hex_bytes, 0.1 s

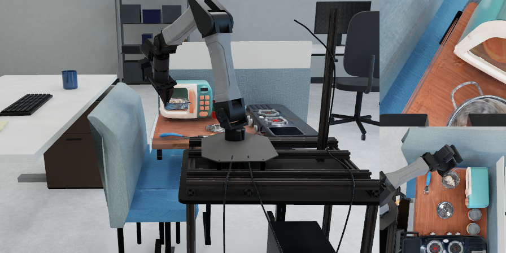R -91 342 1445, -7 87 49, 85 -20 48, 6. Camera 446, 0 29 96, 100 0 0

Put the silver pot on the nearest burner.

7EA8188087F87F480DFFF
